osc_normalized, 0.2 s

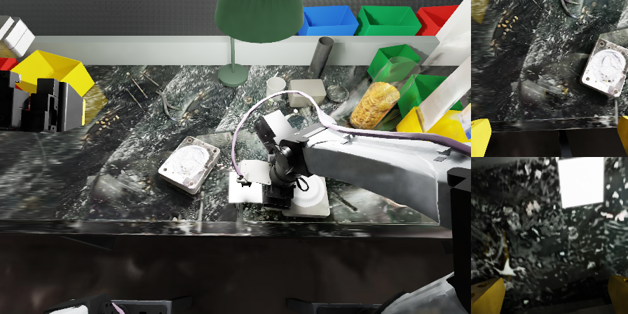R 294 -82 18, 13 9 -99, 99 -10 12, 75. L 280 291 317, 48 0 -88, -3 -100 -2, 94. Camera 70 8 559, 50 1 -87, 1 -100 -1

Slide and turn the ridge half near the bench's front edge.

[0.001, 0.002, 0.002, 0.000, 0.000, 0.000, -0.62, 0.000, 0.000, 0.000, 0.000, 0.000, 0.000, -1.00]
